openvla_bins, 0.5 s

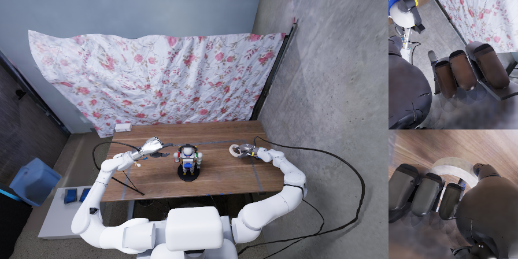R 350 209 1359, -28 65 70, 5 74 -67, 16, tips -42 -142 234, -43 -169 238, -20 -140 138, -1 -142 133, 16 -149 128. L -153 124 1054, 53 8 84, 44 -87 -20, 45, tips -89 135 214, -90 196 219, -43 152 124, -25 150 119, -8 162 111. Camera 1284, 1 -65 -76

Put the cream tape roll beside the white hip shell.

66 115 73 123 71 121 0 128 128 128 128 128 128 128 128 128 128 128 128 128 128 128 173 72 93 155 121 166 110 128 129 128 128 127 128 128 128 128 128 128 128 128 128 128
